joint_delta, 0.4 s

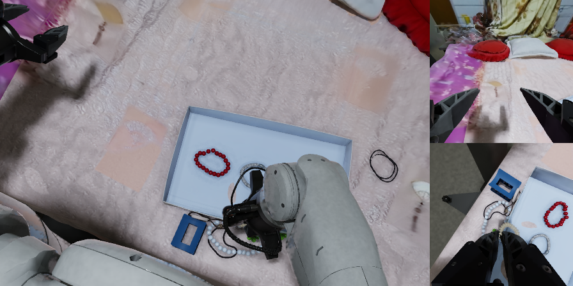R joints -94 -36 51 -98 -33 -7 60, 201 -247 69, -13 22 -97, 86 51 0, 7. L joints 125 -80 -91 -123 -7 30 -3, 369 210 239, 82 -9 -56, -11 -99 0, 79. Camera 56 -235 942, 29 12 -95, 37 -93 0

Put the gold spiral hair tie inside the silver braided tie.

R493443579548589674476496
